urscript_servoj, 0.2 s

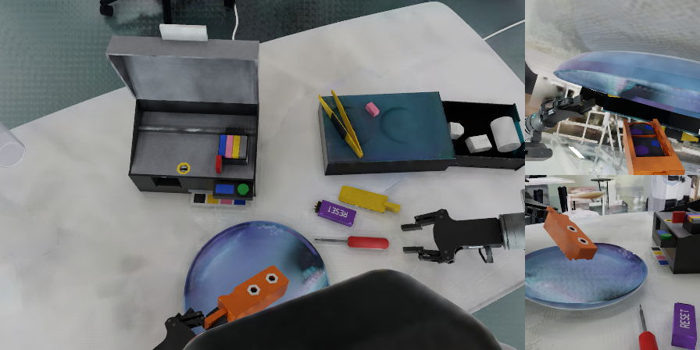R joints -7 90 -76 -40 105 99 -130, 191 -298 55, 35 81 -47, 92 -40 0, 35. L joints -1 -83 165 74 167 -60 -26, 172 56 111, 35 -93 -9, 89 36 -29, 10. Camera 101 10 725, 40 -14 -91, -34 -94 0
servoj([-0.1192, 1.5625, -1.3317, -0.7044, 1.8280, 1.7298, -2.2736]) # right
rq_move(117) # right
servoj([-0.0252, -1.4485, 2.8821, 1.2968, 2.9213, -1.0421, -0.4459]) # left
rq_move(216) # left

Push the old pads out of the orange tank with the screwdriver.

rq_move(114) # right
servoj([-0.0403, -1.4485, 2.8938, 1.2947, 2.9169, -1.0382, -0.3844]) # left
rq_move(255) # left
